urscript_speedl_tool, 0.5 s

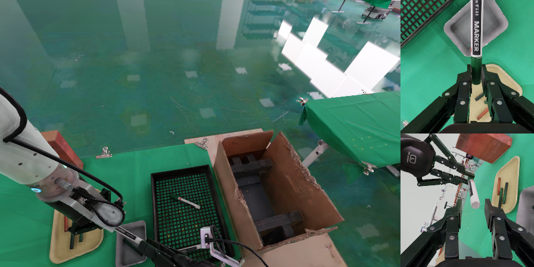R -104 571 86, -90 9 42, 23 92 30, 31. L -230 575 143, 8 100 -3, -41 0 -91, 13. Camera 778, 6 75 65, 100 -7 0

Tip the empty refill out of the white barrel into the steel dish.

speedl(in_tool([0.002, 0.000, 0.016, 0.00, 0.00, -0.02]), a=5) # right
rq_move(169) # right
speedl(in_tool([0.000, 0.002, 0.000, -0.01, 0.00, 0.00]), a=5) # left
rq_move(255) # left
